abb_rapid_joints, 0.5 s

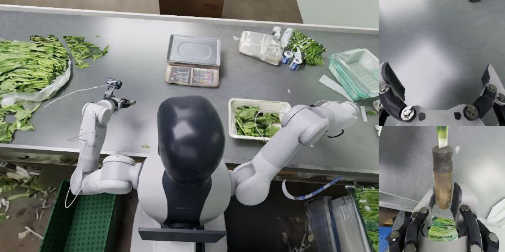R joints -125 67 35 -78 4 -47 -13, 334 -672 131, 20 -17 -97, 57 -78 25, 25. L joints 92 -51 -109 -125 36 -4 -73, 456 344 158, 78 -21 -59, -26 -97 0, 126. Camera -193 -9 1117, 46 0 -89, 5 -100 2
T_ROB_R: MoveAbsJ [-124.8,67.0,35.2,-78.4,3.9,-47.0,-13.1], vmax, fine, tool0;
T_ROB_R: g_MoveTo 24.7;
T_ROB_L: MoveAbsJ [92.0,-51.0,-108.8,-124.6,36.3,-3.9,-72.8], vmax, fine, tool0;
T_ROB_L: g_MoveTo 126.2;

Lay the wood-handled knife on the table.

T_ROB_R: MoveAbsJ [-139.8,66.0,33.0,-72.0,40.4,-51.6,7.0], vmax, fine, tool0;
T_ROB_R: g_MoveTo 19.0;
